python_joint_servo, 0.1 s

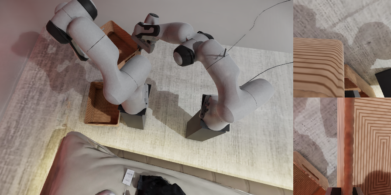R joints -117 52 -15 -120 5 166 36, -378 -597 369, -9 19 -98, -83 53 18, 5. L joints -137 81 4 -52 31 126 101, -472 -318 371, 36 -30 -88, 54 84 -6, 4. Camera 319 -104 1493, -34 -7 -94, -20 98 0
right.servo_j([-2.046, 0.912, -0.264, -2.100, 0.091, 2.894, 0.627])
right.gripper.move(0.005)
left.servo_j([-2.391, 1.419, 0.063, -0.910, 0.536, 2.193, 1.761])
left.gripper.move(0.004)

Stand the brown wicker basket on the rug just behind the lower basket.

right.servo_j([-2.068, 0.934, -0.270, -2.042, 0.098, 2.847, 0.633])
right.gripper.move(0.000)
left.servo_j([-2.409, 1.463, 0.070, -0.838, 0.542, 2.170, 1.772])
left.gripper.move(0.000)
